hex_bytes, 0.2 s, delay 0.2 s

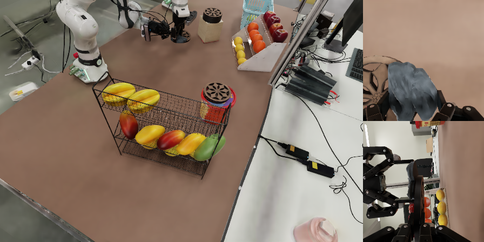R -9 728 1234, 91 0 -41, 2 100 4, 10. L 21 718 1157, 0 100 -1, -43 -1 -90, 75. Camera 871, 5 81 58, 100 -6 0

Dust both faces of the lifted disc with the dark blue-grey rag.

7FA8017FC7FE80DBDEFFB80B81F6FD80080080098B
